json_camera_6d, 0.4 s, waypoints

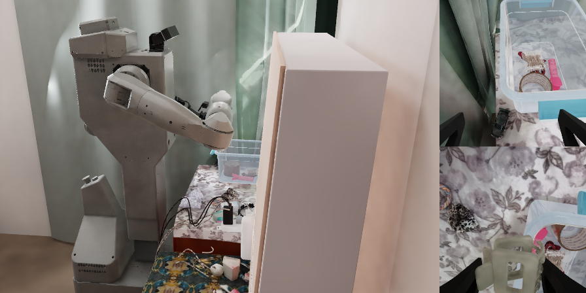R 8 -8 1946, -3 94 33, 2 -33 94, 53. L -46 -97 2152, 83 56 3, -20 34 -92, 89. Camera 873, 0 -94 -34
{"right": {"position": [0.008, -0.008, 1.946], "rotation": [-1.000, -0.031, 0.006, 0.016, -0.332, 0.943], "gripper": 0.053}, "left": {"position": [-0.046, -0.097, 2.152], "rotation": [0.520, -0.757, -0.395, -0.196, 0.344, -0.918], "gripper": 0.089}}

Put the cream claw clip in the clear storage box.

{"right": {"position": [0.135, -0.014, 1.990], "rotation": [-0.997, -0.019, 0.072, 0.075, -0.335, 0.939], "gripper": 0.013}, "left": {"position": [-0.046, -0.097, 2.152], "rotation": [0.519, -0.757, -0.396, -0.197, 0.345, -0.918], "gripper": 0.089}}
